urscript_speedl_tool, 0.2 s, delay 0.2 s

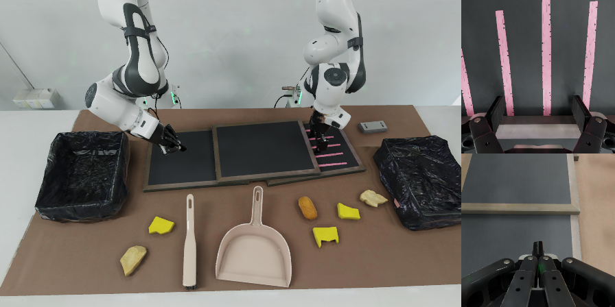R -172 752 587, 61 79 8, 12 1 -99, 0. L 351 864 698, 7 100 0, 10 0 -99, 81. Camera 889, 0 80 60, 100 0 0

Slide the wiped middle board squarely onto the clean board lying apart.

speedl(in_tool([0.000, 0.000, 0.000, 0.00, 0.00, 0.00]), a=5) # right
rq_move(255) # right
speedl(in_tool([-0.051, 0.000, -0.001, -0.01, -0.09, -0.01]), a=5) # left
rq_move(21) # left
